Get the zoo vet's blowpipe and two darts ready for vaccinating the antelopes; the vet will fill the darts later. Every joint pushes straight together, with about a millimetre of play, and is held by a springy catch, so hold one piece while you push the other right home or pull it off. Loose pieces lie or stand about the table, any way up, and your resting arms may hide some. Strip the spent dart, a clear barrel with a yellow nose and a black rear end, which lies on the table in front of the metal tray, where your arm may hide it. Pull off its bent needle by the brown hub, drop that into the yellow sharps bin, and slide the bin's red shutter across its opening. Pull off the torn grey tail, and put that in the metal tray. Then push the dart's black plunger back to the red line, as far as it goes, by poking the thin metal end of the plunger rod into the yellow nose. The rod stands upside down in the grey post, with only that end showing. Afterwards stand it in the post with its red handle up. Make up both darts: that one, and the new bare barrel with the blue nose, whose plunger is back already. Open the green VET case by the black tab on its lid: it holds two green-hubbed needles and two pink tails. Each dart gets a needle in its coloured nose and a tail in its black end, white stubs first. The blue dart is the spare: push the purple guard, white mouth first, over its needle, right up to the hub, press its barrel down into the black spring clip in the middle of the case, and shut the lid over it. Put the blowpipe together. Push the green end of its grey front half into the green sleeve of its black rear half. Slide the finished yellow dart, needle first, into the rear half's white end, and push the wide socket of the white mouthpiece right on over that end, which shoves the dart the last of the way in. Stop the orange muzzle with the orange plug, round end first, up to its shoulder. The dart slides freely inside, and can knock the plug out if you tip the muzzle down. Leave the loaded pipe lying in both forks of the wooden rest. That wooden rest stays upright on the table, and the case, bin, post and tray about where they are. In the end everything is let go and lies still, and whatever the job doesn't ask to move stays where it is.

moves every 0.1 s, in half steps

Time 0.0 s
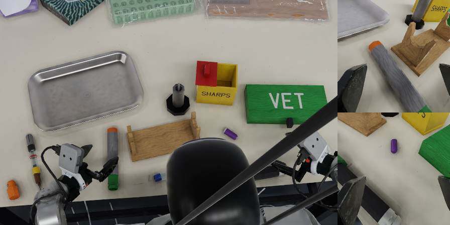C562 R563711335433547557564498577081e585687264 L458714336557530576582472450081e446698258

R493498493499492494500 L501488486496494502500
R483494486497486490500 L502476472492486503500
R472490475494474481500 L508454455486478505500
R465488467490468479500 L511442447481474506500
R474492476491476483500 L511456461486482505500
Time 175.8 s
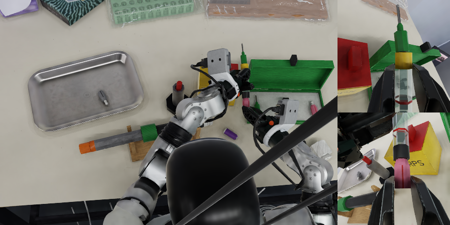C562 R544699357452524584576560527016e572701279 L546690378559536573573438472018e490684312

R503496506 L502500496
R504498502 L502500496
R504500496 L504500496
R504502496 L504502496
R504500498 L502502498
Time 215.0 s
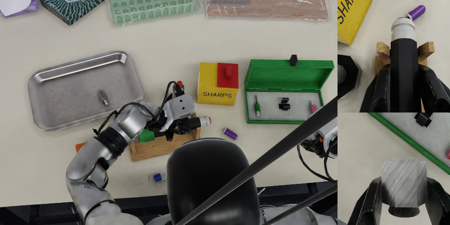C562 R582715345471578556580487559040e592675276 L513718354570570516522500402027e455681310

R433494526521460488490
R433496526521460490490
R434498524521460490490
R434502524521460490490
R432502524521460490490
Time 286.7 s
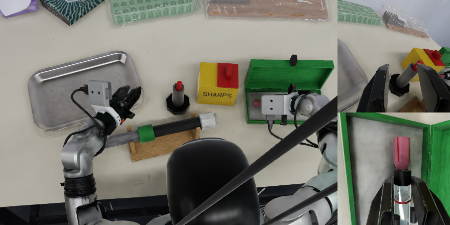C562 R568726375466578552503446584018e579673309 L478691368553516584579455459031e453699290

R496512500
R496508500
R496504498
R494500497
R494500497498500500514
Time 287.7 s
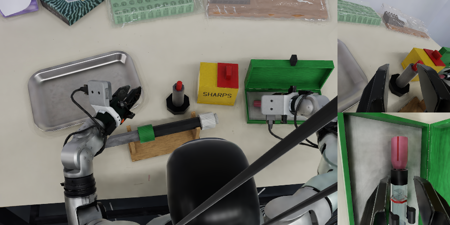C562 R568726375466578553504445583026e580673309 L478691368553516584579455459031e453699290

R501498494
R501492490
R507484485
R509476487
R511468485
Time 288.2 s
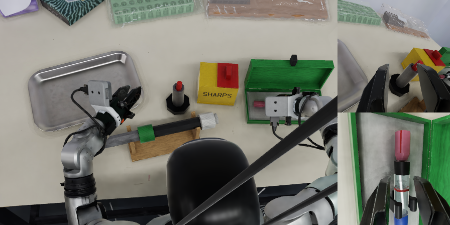C562 R570723372467579552503446584026e582670306 L478691368553516584579455459031e453699290

R507464485
R505472490
R500484498
R496494502
R502494502
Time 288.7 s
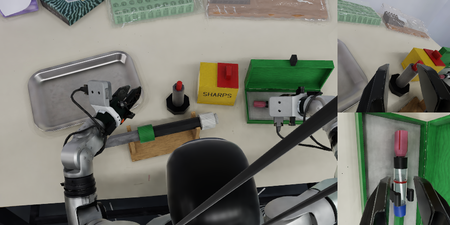C562 R570720370466579552502446584026e584668304 L478691368553516584579455459031e453699290

R502494504
R502492504
R502494504
hold
hold
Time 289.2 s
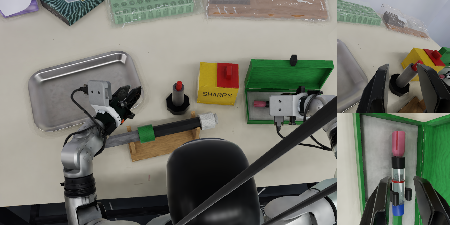C562 R571720371466578552503445584026e585668304 L478691368553516584579455459031e453699290

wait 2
R502494502501506506500
R503490506503514512500
R507480509506524521500
R509474513508530525500
R511468513508534529500
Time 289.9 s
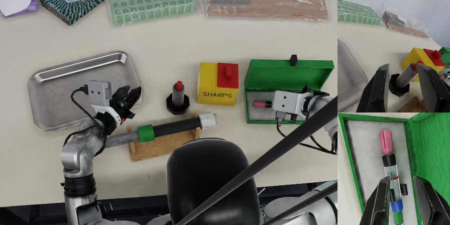C562 R572716372465572560522444580026e586667302 L478691368553516584579455459031e453699290

R509468515508534529500
R511466513508534529505
R509464513508534529505
R511464513507534531505
R509464511507534531500
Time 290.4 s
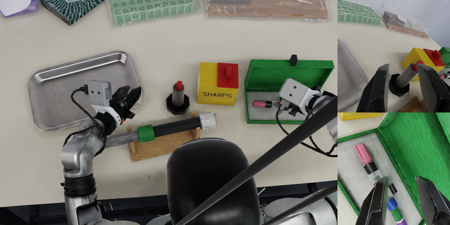C562 R574710375467562571550448569030e588665299 L478691368553516584579455459031e453699290

R511464511509534531500
R511464511510534529500
R509466513508534529500
R511466513508534529500
R511468513507534531500
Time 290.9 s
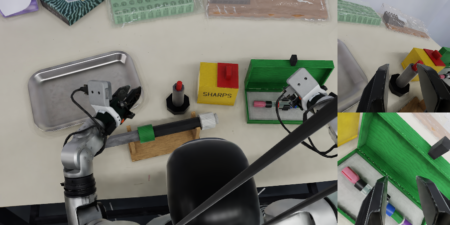C562 R576703377474551582576458550031e589664296 L478691368553516584579455459031e453699290

R511470513507534531500
R511470515510534529500
R511472515510534529500
R509476517508532529500
R506478519507532531500
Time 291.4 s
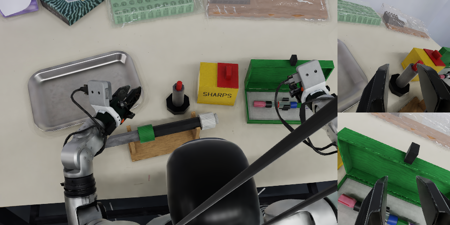C562 R578698380486541590593475526031e589664296 L478691368553516584579455459031e453699290

R504486518508530529500
R502486518508528525500
R503488516506522519500
R503490516505520516500
R502490518507518517500e491526511
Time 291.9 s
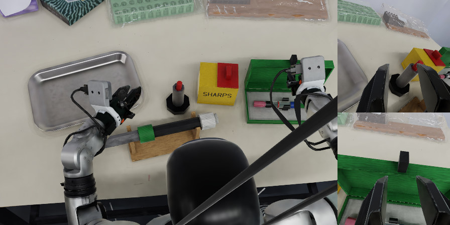C562 R579696384497537593599491506031e588667297 L478691368553516584579455459031e453699290

R504492518506520519500e491528511
R509488515507516513500
R507492509504508504500
R500494504
R498492504
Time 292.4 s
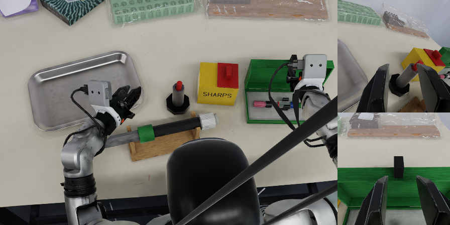C562 R580696386503535594600500496031e587671299 L478691368553516584579455459031e453699290

R496494504
R496494504
R498496502
hold
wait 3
R499504512
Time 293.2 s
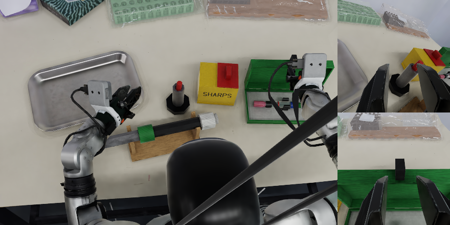C562 R579695386503534594600501496031e587671299 L478691368553516584579455459031e453699290

R500508524
R503514530
R508520527
R508518523
R506516521
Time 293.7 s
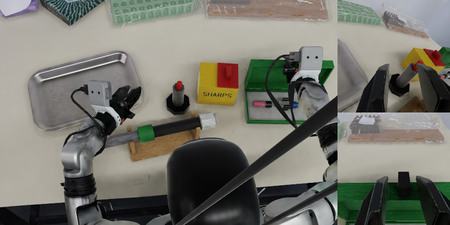C562 R579696393503533594600501497031e583673304 L478691368553516584579455459031e453699290

R505512512498500498495
R506508505498502498495
R502506500498500498495
R498504500500500498495
R498504500500498498495
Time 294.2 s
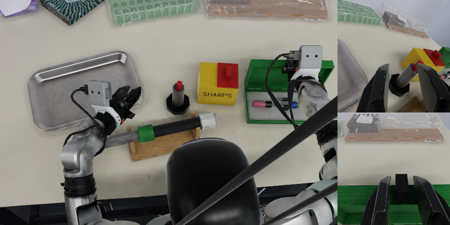C562 R580697394504533594600501496024e582673306 L478691368553516584579455459031e453699290

R498502500500498498495
R498504498498500500495
R500502498498500500495
R500500500500500500495
R500500500500500500495
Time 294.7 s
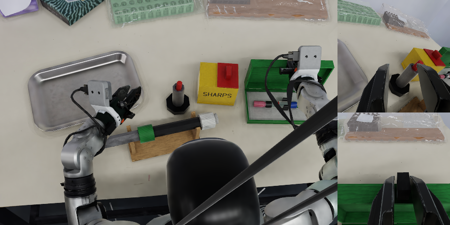C562 R579698394503534594600500496016e582673306 L478691368553516584579455459031e453699290

R502500500500500500495
R502500500500500500495
R502498500500500500495
R502498500500500500495
R502498500500500500495
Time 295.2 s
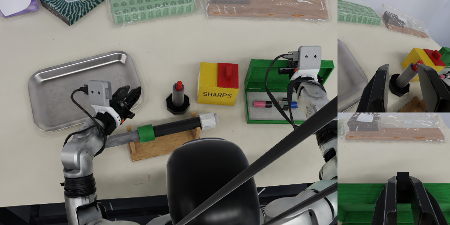C562 R579698394503534594600500497012e582673305 L478691368553516584579455459031e453699290

R502498500500500500495
R500498480500500500508
R499496462
R499500448498502500500
R497500448
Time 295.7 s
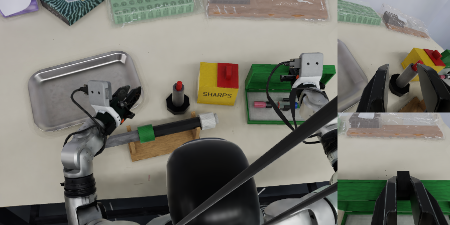C562 R579698387503535594600499497012e586672300 L478691368553516584579455459031e453699290

R497504448498502502500
R497506448
R495510447
R494514449498500502500
R494518451
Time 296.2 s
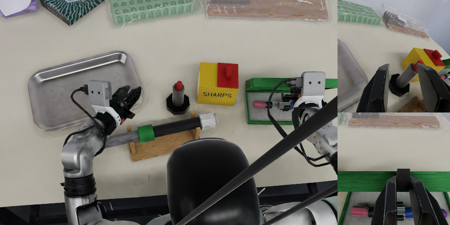C562 R579701376503537593600499497012e590669292 L478691368553516584579455459031e453699290

R496522451
R497514470500500502518
R497502488500500502518
R498496500502500502511
Re501508494
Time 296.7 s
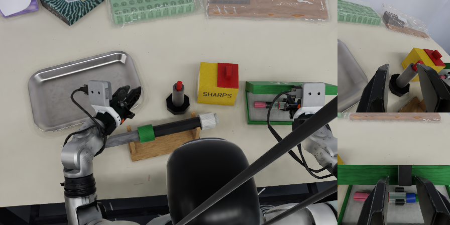C562 R579703371503538593600499497029e591668288 L478691368553516584579455459031e453699290

hold
hold
hold
R501484516496500500500
R503464534492502499500
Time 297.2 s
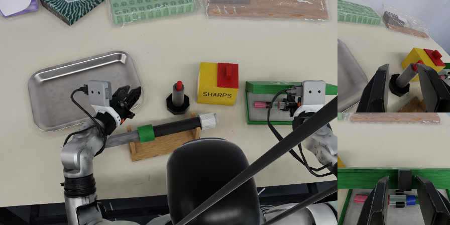C562 R578701373503537593600499497029e591669289 L478691368553516584579455459031e453699290

R505478555492502501500
R511508561492504501500
R510536523490502501500
R512542481486502497500
R506534456488500497500
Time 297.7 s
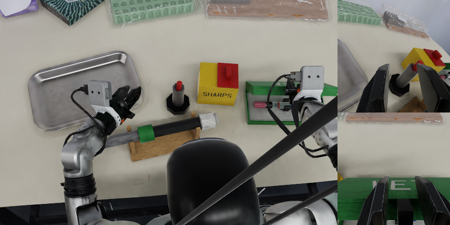C562 R579702378503542591600499497029e589671294 L478691368553516584579455459031e453699290

R496528457490500501500
R495532459492500503500
R495534463492500503500
R497534470494500503500
R496536474492500503500
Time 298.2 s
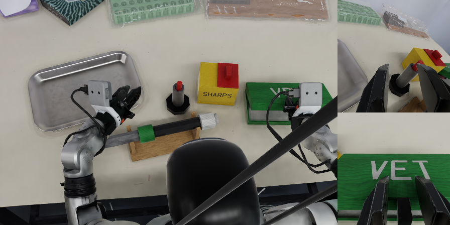C562 R579710370503548588600499497029e591670290 L478691368553516584579455459031e453699290

R498538476492502501500
R498542478492500501500
R498542480492500501500
R499538484494500501500
R499534488494500499500
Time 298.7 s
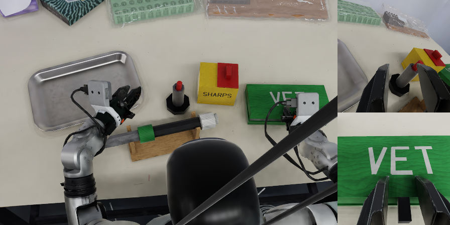C562 R579717366503552585600500496029e591672288 L478691368553516584579455459031e453699290

R501530490
R501526492494500499500
R501520494
R501516494
R499516494
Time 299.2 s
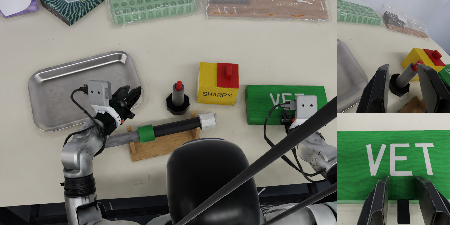C562 R579719366503553585600500496029e590673288 L478691368553516584579455459031e453699290

R499506490
R499498486
R498486482
R497476484
R495466486
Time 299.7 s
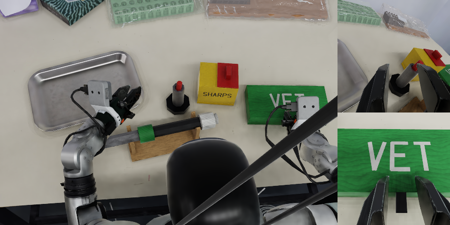C562 R579717363503554584600498497029e592670287 L478691368553516584579455459031e453699290

R495462484
R497472490
R496486496e503498492
Re501510494
hold
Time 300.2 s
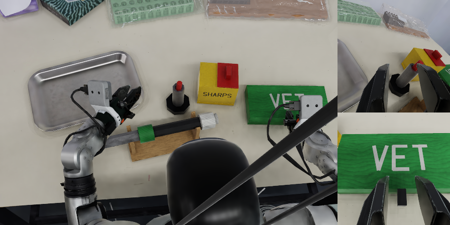C562 R578713362503555584600500496029e592667285 L478691368553516584579455459031e453699290

hold
hold
hold
hold
hold
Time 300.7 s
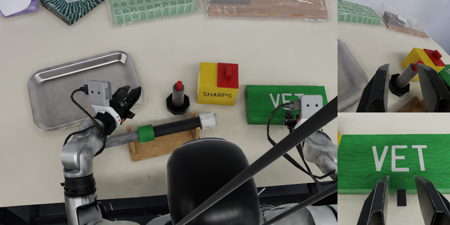C562 R578713362503555584600500496029e592667285 L478691368553516584579455459031e453700290

hold
R500490498504496500508 L481496486501496506507
R500478496510492499508 L462492473505492510507
R499466494518486498512 L445484457507488517512
R496456498522484498509 L442476451509486517509
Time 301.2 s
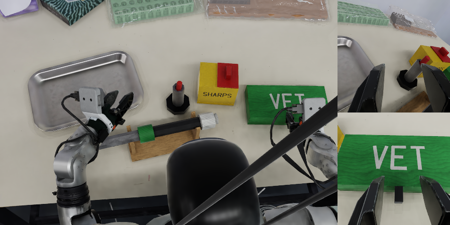C562 R579711360500551586600499501041e593664283 L471690363546518587584462463043e450699285

R496456498522484498505 L442474451509486517505
R494454499524484500509 L440474451509486517508
R494456497524484500508 L436474452508486519508
R496456498522484500505 L438476452508486519505
R498456498522484498509 L438476452511488517508
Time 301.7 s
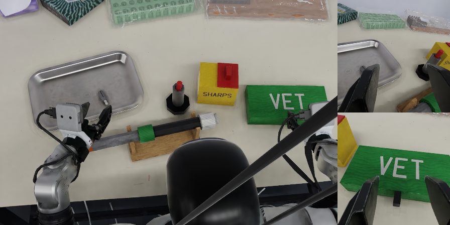C562 R579704357490539592599497512053e593659280 L457686353534519592593476471054e444698274

R498458496522484498509 L438478450509488517508
R500458498522486498505 L436472456510486519505
R500468500516490499500 L452478470509488515500
R502474500514492499500 L460482476507490511500
R502480498510492499500 L464488477505490508500
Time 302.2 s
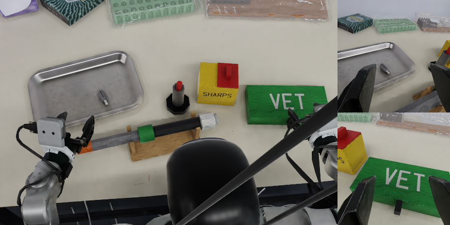C562 R578697356482528594598496520059e593656278 L448683345526518595596486476060e442696265

R504482498510492497500 L462490477503490510500
R504484498508494499500 L468490479505492508500
R504486498508496499500 L471492483503494508500
R504492496 L475494486503494506500
R504490498506498499500 L477496488501494506500
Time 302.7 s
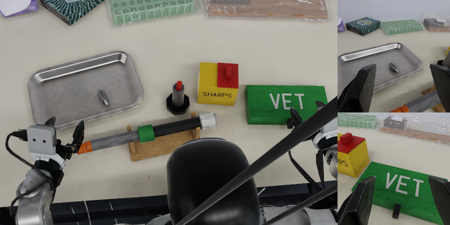C562 R578694356478523595597494524059e593656278 L443681341522516596598492479060e442695261

R504494498e501506492 L477496488502494504500
R504494498504498498500 L479498488500494504500
R506496499502498500500 L479498488500494504500
R504498498 L485500493500496504500
R506500499 L488500495
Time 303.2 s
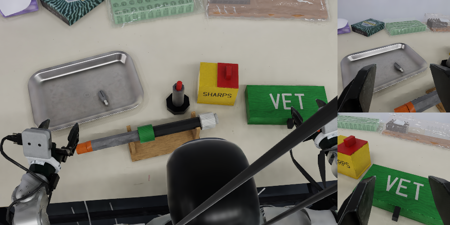C562 R578693356476521595596492526059e593656277 L440680340520516597598494481060e442694259

R506502499 L490500497
R506502501 L490502497
R506502501 L490502497
R506504499 L490504497
R504502498 L492502497
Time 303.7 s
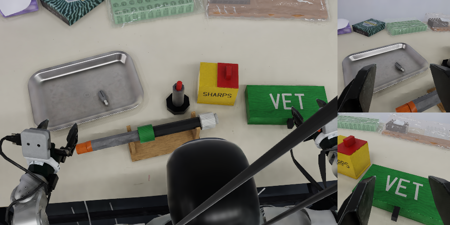C562 R578693356476520595596492526059e593656277 L440680339519516597598495482060e442694259

L496502498
hold
hold
hold
hold
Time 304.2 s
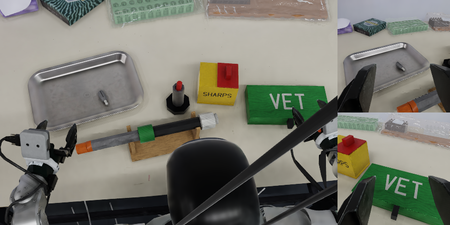C562 R579693355477521595596493525059e593656277 L439681339518516597598495482060e442694258

hold
hold
hold
hold
hold
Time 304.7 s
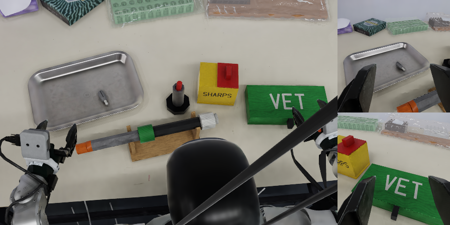C562 R579693355476521595596493525059e593656277 L439681339518516597598495482060e442694258

hold
hold
hold
hold
hold
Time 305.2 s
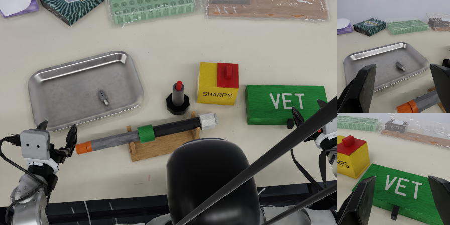C562 R579693355476521595596493525059e593656277 L439681339518516597598495482060e442694258

done
